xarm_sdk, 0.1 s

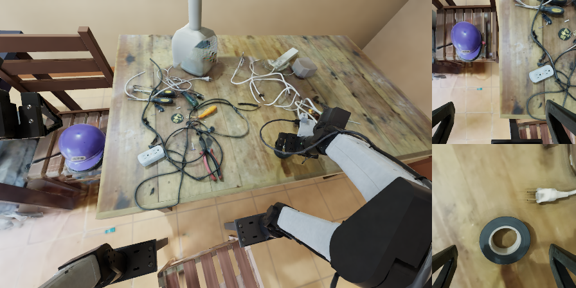R 245 -390 65, 41 -16 -90, -36 -93 0, 98. L 270 278 302, 46 2 -89, 0 -100 -3, 98. Camera 49 1 566, 43 -19 -88, -21 -97 11
right.set_servo_cartesian([244.8, -390.4, 65.0, 179.8, -26.2, -20.9])
right.set_gripper_position(850)
left.set_servo_cartesian([270.4, 278.1, 301.9, -178.3, -27.7, -0.7])
left.set_gripper_position(850)

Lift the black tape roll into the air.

right.set_servo_cartesian([248.1, -392.2, 64.8, 180.0, -27.8, -20.1])
